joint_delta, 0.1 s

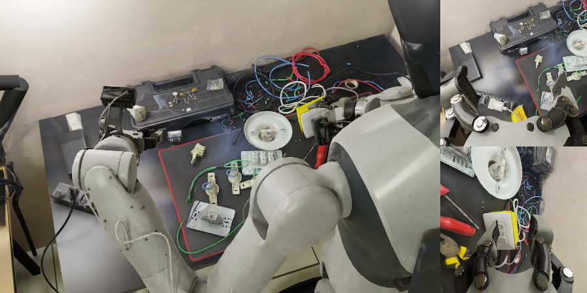R joints -53 -45 27 -133 -90 -22 57, 366 -21 132, 63 48 -61, 68 5 73, 48. L joints 101 -52 -145 -119 11 -33 -79, 358 454 279, 77 -30 -57, -38 -93 -2, 121. Camera -300 470 1119, 54 -18 -82, -32 -95 0

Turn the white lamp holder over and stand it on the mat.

R524488456511459435482494
